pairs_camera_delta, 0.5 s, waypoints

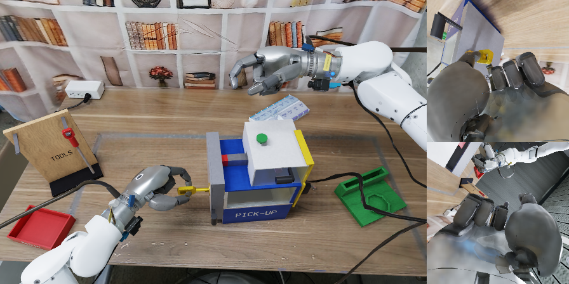R 62 -109 552, -64 72 -27, 70 41 -58, 31, tips -56 -136 238, -53 -176 237, -21 -135 138, -1 -137 134, 13 -143 127. L -59 125 704, 71 34 62, -14 -79 59, 6, tips -57 158 213, -58 173 213, -33 154 123, -15 157 118, 1 164 112. Camera 789, 0 -63 -78

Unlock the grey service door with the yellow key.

R: position x=+0 y=-1 z=+0 rotation rx=+0.1 ry=+0.1 rz=+0.1 grip=+2 thumb thumb_x=+0 thumb_y=+0 thumb_z=+0 index index_x=+0 index_y=+0 index_z=+0 | L: position x=+11 y=-2 z=+0 rotation rx=-0.4 ry=-0.6 rz=-0.1 grip=-6 thumb thumb_x=+0 thumb_y=+0 thumb_z=+0 index index_x=+0 index_y=+0 index_z=+0
